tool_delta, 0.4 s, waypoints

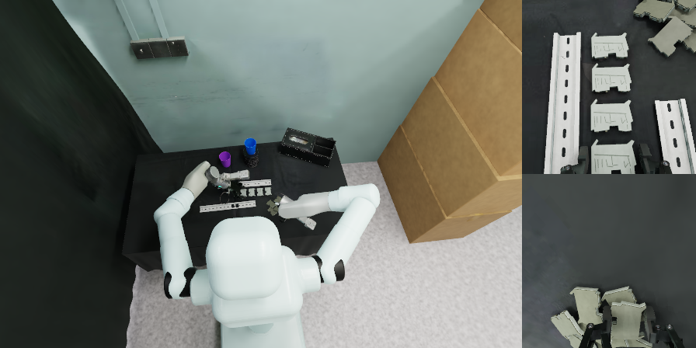R 93 1312 548, 0 97 23, -52 20 -83, 34. L -127 1319 689, 57 82 5, 9 1 -100, 54. Camera 1336, -2 85 52, 100 2 0

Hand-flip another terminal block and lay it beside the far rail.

R499499485500500500489 L507503488500500500499
